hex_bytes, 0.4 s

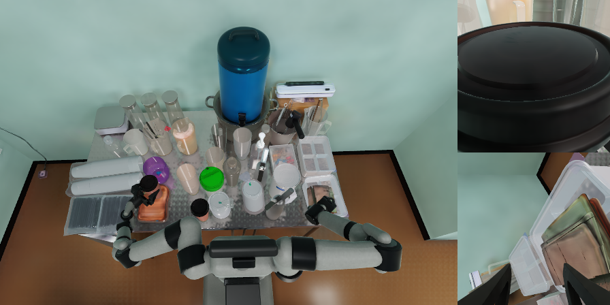R 446 1144 367, 64 56 53, -40 83 -38, 47. L -427 1241 493, 60 16 79, 80 1 -60, 77. Camera 1353, -2 87 49, 100 2 0

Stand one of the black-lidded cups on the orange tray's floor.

80080080080080080078E8107E5804816811829000
